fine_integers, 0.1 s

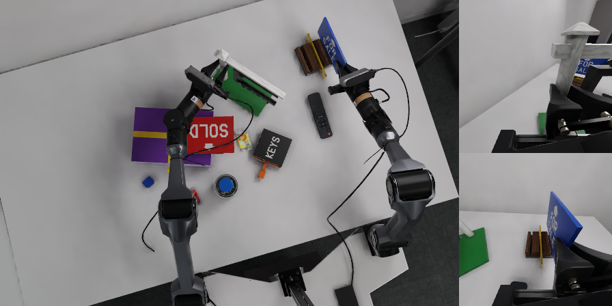R 525 -314 122, 93 11 -36, 12 -99 -1, 6. L 609 25 159, 61 -77 -16, -78 -62 0, 21. Camera 223 105 1470, 10 -2 -99, -27 -96 -1
52498,-31438,12165,-25278,-1468,-17336,576,60899,2488,15944,18366,-8874,15660,2114

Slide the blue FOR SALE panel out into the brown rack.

53256,-31615,11491,-25340,-1338,-17425,0,60900,2485,15944,18366,-8875,15658,810
